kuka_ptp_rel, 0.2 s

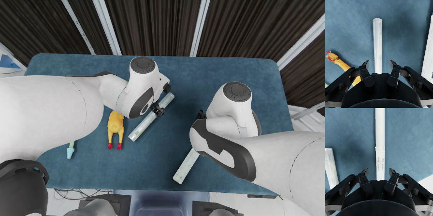R joints 17 -7 -7 -159 -3 151 0, 377 -183 113, -1 -1 -100, -54 -84 1, 68. L joints 1 7 -22 -141 5 147 -34, 447 69 112, 0 0 -100, -59 -81 0, 66. Camera 148 -12 850, 39 4 -92, 7 -100 -1

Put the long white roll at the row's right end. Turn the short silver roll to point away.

R: PTP_REL {A1 0.05, A2 -0.01, A3 0.11, A4 0.01, A5 0.00, A6 -0.02, A7 0.08}
L: PTP_REL {A1 -0.02, A2 0.88, A3 0.21, A4 -0.02, A5 0.65, A6 0.78, A7 -0.44}
